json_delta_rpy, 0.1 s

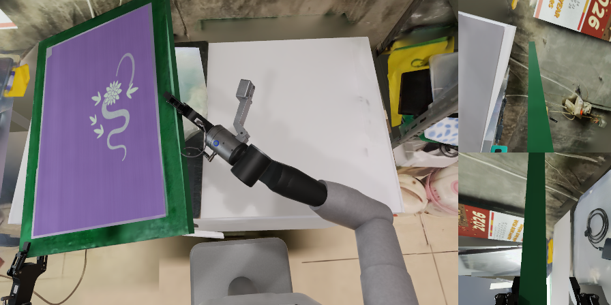R 535 154 220, 72 68 -18, 5 -31 -95, 53. L 221 552 61, 97 -20 11, -5 29 95, 32. Camera 184 43 854, 32 -2 -95, -7 -100 0

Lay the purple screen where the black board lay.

{"right": {"position": {"x": 0.8, "y": -3.0, "z": 1.1}, "rotation": {"roll": 0.5, "pitch": -0.2, "yaw": 0.0}, "grip": 0.14}, "left": {"position": {"x": 1.0, "y": -2.5, "z": 2.9}, "rotation": {"roll": 0.1, "pitch": -0.4, "yaw": -0.1}, "grip": 0.00}}
